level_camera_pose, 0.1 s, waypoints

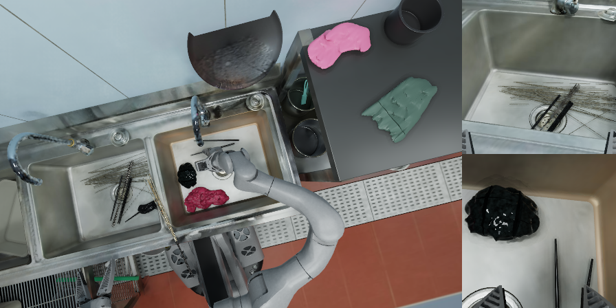R -114 1082 62, -37 93 7, -26 -18 95, 67. L -513 922 -360, -29 60 75, 93 -1 37, 119. Camera 1249, 0 100 8, 100 0 0
R472771266463593507474482595067 L372731160471560575593499537119

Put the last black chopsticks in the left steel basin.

R486789282481598503483494598069
